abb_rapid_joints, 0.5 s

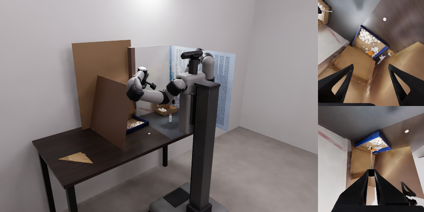R joints -98 32 -132 -92 -86 28 16, 402 -59 203, 38 72 -58, -87 49 4, 15. L joints 50 108 103 -142 23 2 -88, 356 168 312, 29 2 -96, -64 75 -18, 89. Camera -1056 1175 845, 72 -61 -34, -65 -76 0
T_ROB_R: MoveAbsJ [-97.8,31.5,-131.9,-92.2,-86.4,28.3,15.6], vmax, fine, tool0;
T_ROB_R: g_MoveTo 15.0;
T_ROB_L: MoveAbsJ [49.9,108.2,102.9,-142.3,22.8,2.0,-88.0], vmax, fine, tool0;
T_ROB_L: g_MoveTo 88.9;

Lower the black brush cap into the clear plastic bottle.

T_ROB_R: MoveAbsJ [-98.5,31.7,-132.7,-92.0,-89.1,28.9,16.1], vmax, fine, tool0;
T_ROB_R: g_MoveTo 8.8;
